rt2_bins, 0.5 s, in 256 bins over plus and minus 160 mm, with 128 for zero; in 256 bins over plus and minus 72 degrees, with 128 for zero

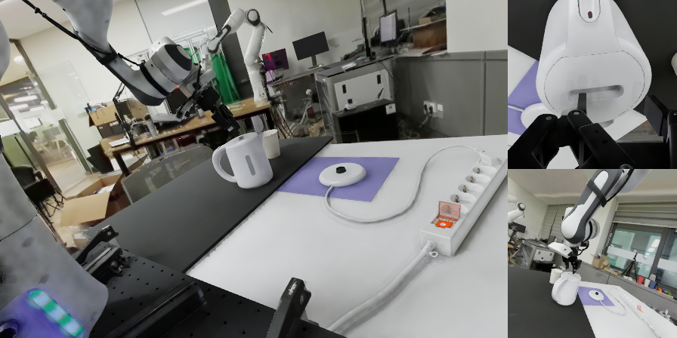R 647 197 203, 28 -30 -91, 82 56 7, 60. Camera 5 -420 382, 69 64 -35, 57 -77 -28

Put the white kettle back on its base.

0 94 170 120 124 126 128 75
